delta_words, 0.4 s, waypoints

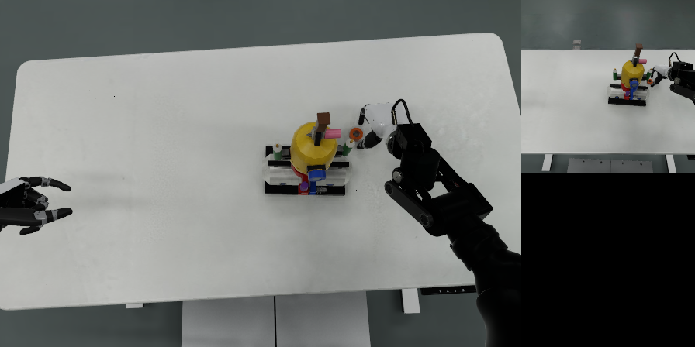R 218 943 387, -50 87 5, 12 1 99, 47, tips -42 118 190, -43 181 205, -49 122 152, -69 128 142, -89 134 133. L -321 740 189, 94 22 25, -33 57 75, 57, tips 37 85 198, 40 173 210, 44 111 155, 66 115 148, 87 119 142. Camera 959, 0 95 30, 100 0 0

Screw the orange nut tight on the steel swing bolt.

R left 8 down 10 away 3 tipaway 0 open 5t500501500i500499500m500500500r500500500l500500500 L right 0 close 1t500500500i500500500
